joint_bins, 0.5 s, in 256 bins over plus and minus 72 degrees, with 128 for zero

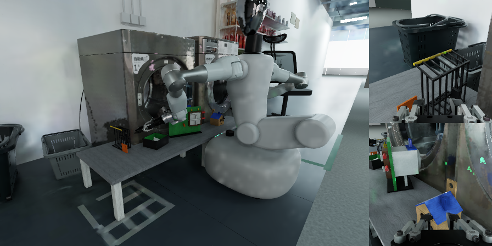R joints 56 -33 -113 99 50 16 -60, 307 -355 385, 55 75 -37, 81 -59 0, 29. L joints -7 -18 85 -110 -92 -39 -82, 457 543 351, 58 71 -40, 78 -63 1, 43. Camera -569 1156 758, 67 -68 -29, -71 -70 1

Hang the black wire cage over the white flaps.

128 128 128 128 128 128 128 75 136 126 121 133 132 126 126 109
